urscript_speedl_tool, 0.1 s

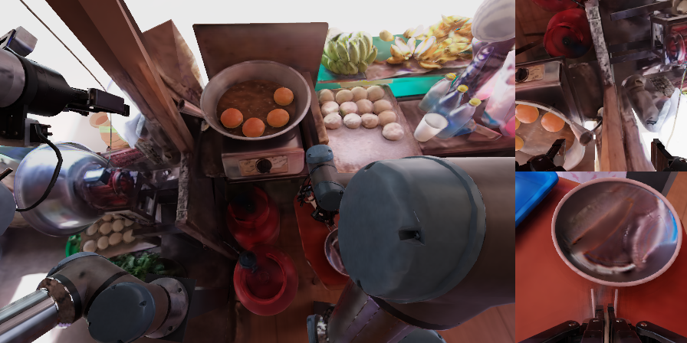R 222 819 215, 24 88 -41, -86 0 -50, 6. L -332 332 328, 8 87 49, -99 3 12, 88. Camera 759, -5 88 47, 100 5 0

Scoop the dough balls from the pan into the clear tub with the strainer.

speedl(in_tool([0.026, 0.007, -0.018, 0.00, 0.00, 0.00]), a=5) # right
rq_move(255) # right
speedl(in_tool([0.000, 0.000, 0.000, 0.00, 0.00, 0.00]), a=5) # left
rq_move(0) # left
